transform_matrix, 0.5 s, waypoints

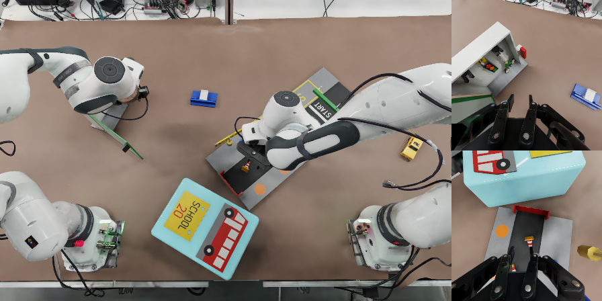R 223 -81 80, -21 16 -97, 62 79 0, 37. L 440 374 166, 32 20 -93, 37 -93 -7, 35. Camera -80 21 1045, 34 1 -94, 0 -100 -1
right matrix: -0.760 0.615 -0.208 0.223 0.594 0.788 0.160 -0.081 0.262 -0.002 -0.965 0.080; gripper: 0.037
left matrix: 0.870 0.373 0.322 0.440 0.324 -0.926 0.195 0.374 0.371 -0.066 -0.926 0.166; gripper: 0.035

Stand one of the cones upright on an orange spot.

right matrix: -0.761 0.615 -0.208 0.223 0.594 0.789 0.159 -0.082 0.262 -0.003 -0.965 0.080; gripper: 0.036
left matrix: 0.714 0.613 0.338 0.451 0.497 -0.784 0.372 0.408 0.493 -0.097 -0.864 0.165; gripper: 0.036
